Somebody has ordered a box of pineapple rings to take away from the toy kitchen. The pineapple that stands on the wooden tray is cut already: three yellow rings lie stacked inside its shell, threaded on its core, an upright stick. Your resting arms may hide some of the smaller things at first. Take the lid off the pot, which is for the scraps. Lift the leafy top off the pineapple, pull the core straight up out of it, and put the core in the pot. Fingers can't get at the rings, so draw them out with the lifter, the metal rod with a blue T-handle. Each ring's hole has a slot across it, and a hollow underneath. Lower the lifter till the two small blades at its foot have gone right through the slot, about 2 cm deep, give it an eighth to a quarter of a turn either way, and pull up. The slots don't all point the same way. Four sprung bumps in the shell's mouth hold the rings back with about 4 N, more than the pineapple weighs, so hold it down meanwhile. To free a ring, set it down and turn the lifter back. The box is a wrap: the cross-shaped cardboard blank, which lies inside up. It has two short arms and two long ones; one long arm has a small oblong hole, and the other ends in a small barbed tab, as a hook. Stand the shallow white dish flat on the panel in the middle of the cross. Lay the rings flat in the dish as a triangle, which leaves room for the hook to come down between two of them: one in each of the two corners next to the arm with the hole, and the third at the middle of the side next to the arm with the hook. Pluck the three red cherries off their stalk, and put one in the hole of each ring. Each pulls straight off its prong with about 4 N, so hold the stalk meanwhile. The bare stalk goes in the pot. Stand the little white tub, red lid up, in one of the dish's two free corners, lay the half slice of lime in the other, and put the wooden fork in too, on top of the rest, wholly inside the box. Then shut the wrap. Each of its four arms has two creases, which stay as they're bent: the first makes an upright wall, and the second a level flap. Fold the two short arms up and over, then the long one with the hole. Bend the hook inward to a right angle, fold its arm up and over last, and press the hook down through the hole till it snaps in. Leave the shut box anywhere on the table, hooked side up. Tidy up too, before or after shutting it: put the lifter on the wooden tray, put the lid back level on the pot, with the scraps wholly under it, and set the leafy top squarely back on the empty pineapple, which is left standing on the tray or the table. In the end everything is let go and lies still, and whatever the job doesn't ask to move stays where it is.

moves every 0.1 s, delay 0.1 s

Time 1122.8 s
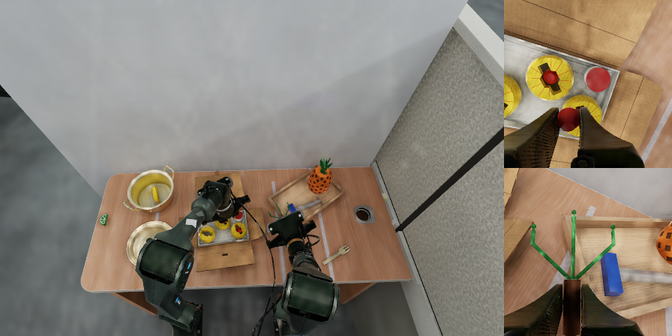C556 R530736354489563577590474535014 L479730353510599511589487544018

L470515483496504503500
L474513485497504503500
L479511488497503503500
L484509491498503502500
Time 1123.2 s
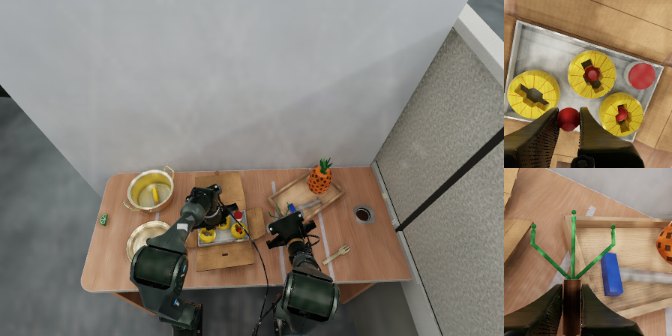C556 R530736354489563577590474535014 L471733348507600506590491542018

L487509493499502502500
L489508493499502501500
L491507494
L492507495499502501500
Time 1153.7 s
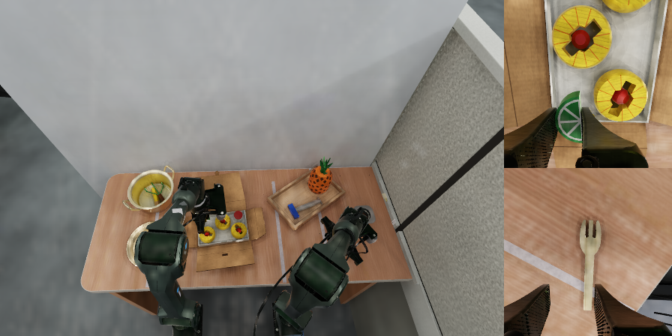C556 R570736331503600504554502416035 L457736358499600504516504401020

R508501494498502501500
R506501495
R504501496
R502501498
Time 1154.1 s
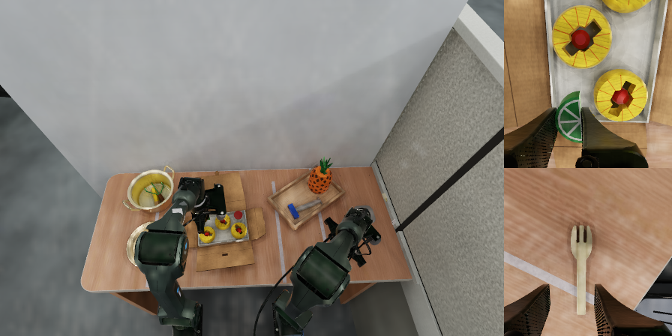C556 R573736330503600503552501415035 L457736358499600504516504401020

hold
hold
hold
hold
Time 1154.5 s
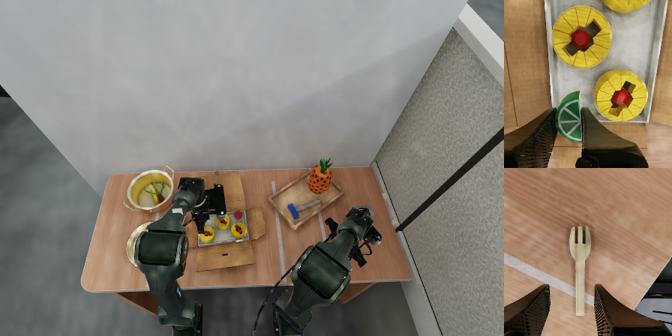C556 R573736330503600503552501415035 L457736358499600504516504401020

hold
hold
hold
hold
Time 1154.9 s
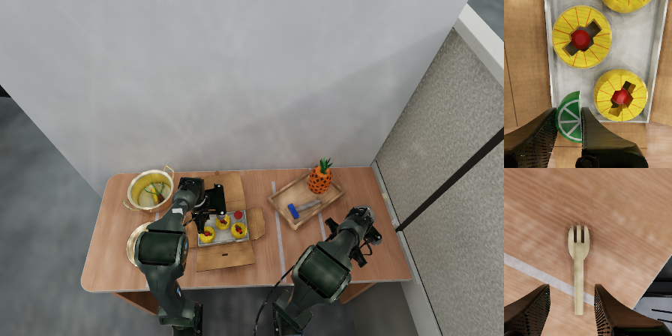C556 R573737329502600502552501415035 L457736358499600504516504401020

L500508501
L500515501
L500517501
L500517499
L500515498
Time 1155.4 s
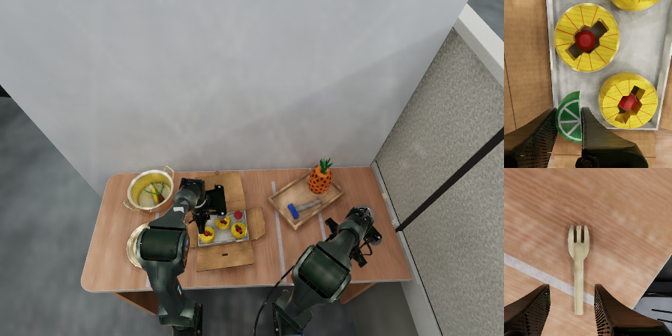C556 R573737329502600502552501415035 L457740359499600504516505401020

L500514497
L500512497
L499511496
L499511496
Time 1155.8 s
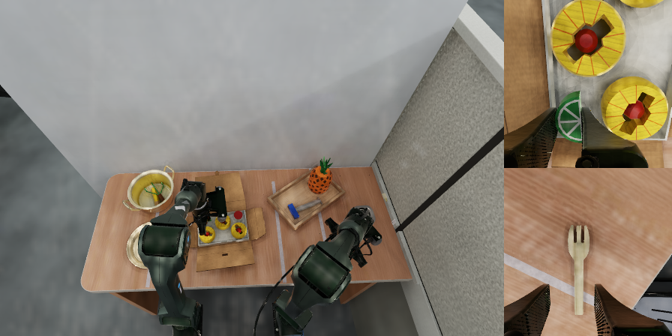C556 R573737329502600502552501415035 L457744359499600505516505401020

L499511496
L499509496
L499506496
L499504496
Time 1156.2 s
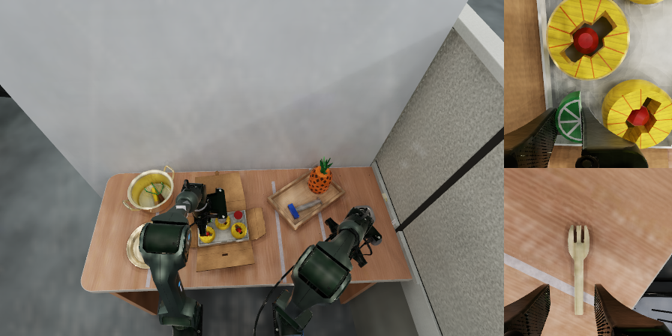C556 R573737329502600502552501415035 L457746359499600505516505401020

L499503496
L499503496
L499502496
L500502497
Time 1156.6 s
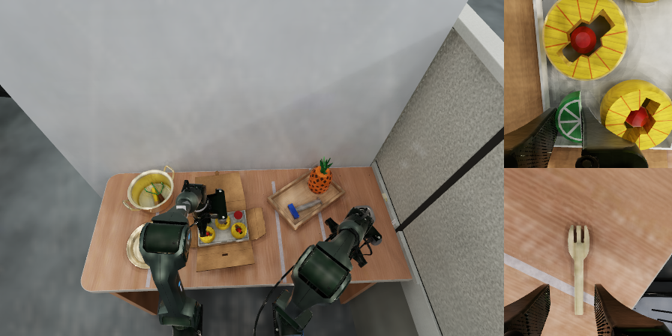C556 R573737329502600502552501415035 L457746358499600504516504401020

L500501499
hold
hold
R501510498 L500500500500501499514
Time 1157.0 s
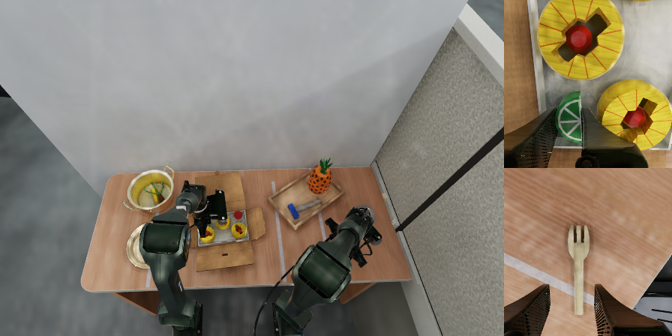C556 R573737329502600502552501415035 L457747358499600504516504401020

R502521497 L500500500500501499506
R501519497
R501520498 L501492500
R501518499 L501485500
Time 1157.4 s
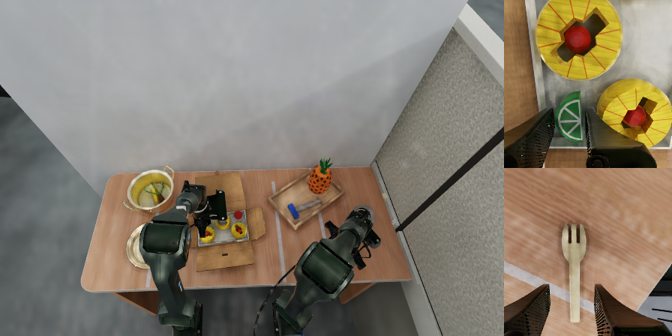C556 R573741328501600501552500415035 L457747358499600504514504401027

R500518500 L500481500
R500512500 L500483501
R500509500 L500484501
R500507499 L500485500
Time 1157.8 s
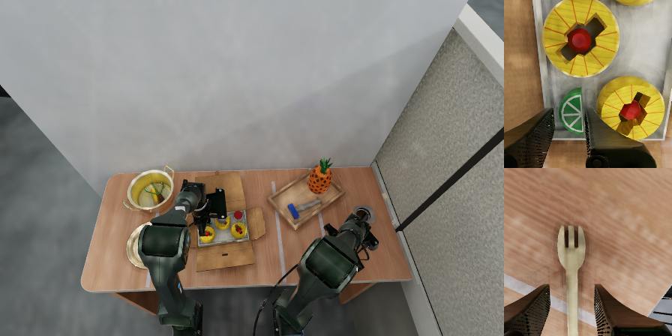C556 R574745328501600501552500415035 L457743358499600504514504401027

R499507499 L500484500
R499507499 L500484501
R499507499 L500484501
R499507499 L500485501
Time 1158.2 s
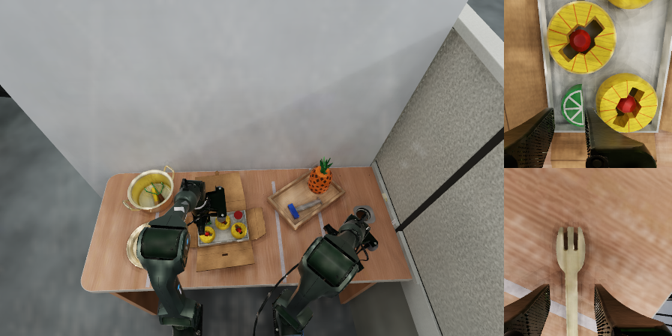C556 R574747328502600501552500415035 L457740358499600504514504401027

R499506499 L500487501
R499505499 L500490501
R499504499 L500492500
R499503499 L500493500
